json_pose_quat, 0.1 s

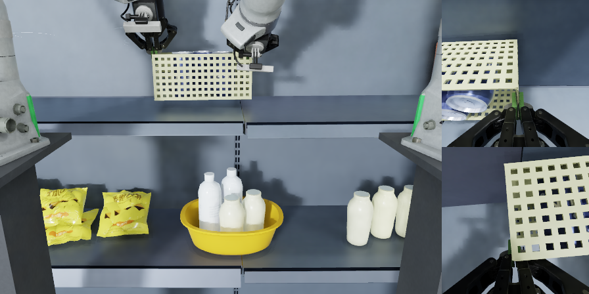R 432 -66 514, 86 4 -50, -3 100 3, 5. L 426 182 506, 42 0 -91, -4 100 -2, 5. Camera -573 -1 565, 96 1 -29, 1 -100 0
{"right": {"position": [0.432, -0.066, 0.514], "rotation": [0.497, -0.005, 0.867, 0.022], "gripper": 0.005}, "left": {"position": [0.426, 0.182, 0.506], "rotation": [0.213, -0.020, 0.977, -0.005], "gripper": 0.005}}

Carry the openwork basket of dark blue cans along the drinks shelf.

{"right": {"position": [0.438, -0.054, 0.518], "rotation": [0.497, -0.004, 0.867, 0.022], "gripper": 0.000}, "left": {"position": [0.433, 0.196, 0.511], "rotation": [0.214, -0.021, 0.977, -0.003], "gripper": 0.000}}
